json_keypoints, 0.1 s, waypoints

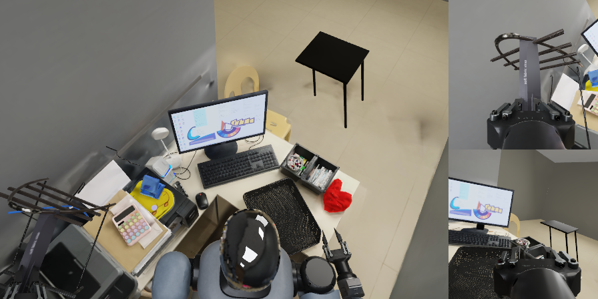R 203 -350 280, 97 13 -21, 17 -96 20, 44. L -32 527 697, 80 47 -36, 11 -71 -69, 22. Camera -118 44 1400, 52 3 -85, 5 -100 -1
{"right": {"points": [86.4, -365.9, 305.0, 197.2, -319.3, 273.7, 208.2, -380.9, 286.4]}, "left": {"points": [-128.3, 469.7, 740.3, -29.6, 511.8, 682.7, -34.1, 541.3, 711.6]}}

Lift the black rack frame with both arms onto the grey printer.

{"right": {"points": [85.9, -364.6, 305.1, 197.1, -318.9, 273.9, 207.6, -380.8, 286.4]}, "left": {"points": [-137.1, 474.8, 725.5, -39.0, 524.4, 676.2, -41.8, 539.1, 689.5]}}
